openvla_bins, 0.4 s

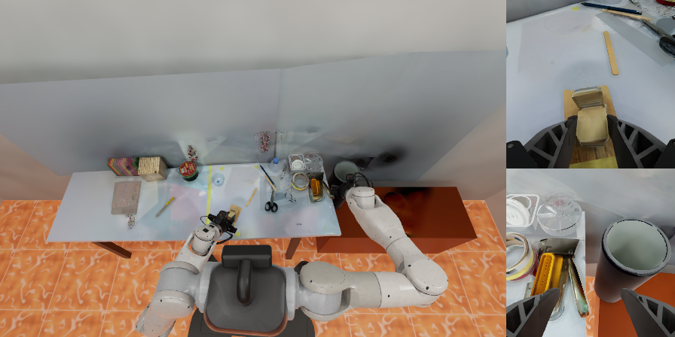R 399 87 1235, -3 -17 98, 100 -8 2, 60. L -108 227 1296, 40 -25 88, 86 43 -27, 26. Camera 1263, -2 -50 -87

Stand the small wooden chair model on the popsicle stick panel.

128 128 128 128 128 128 187 128 131 132 128 128 128 131
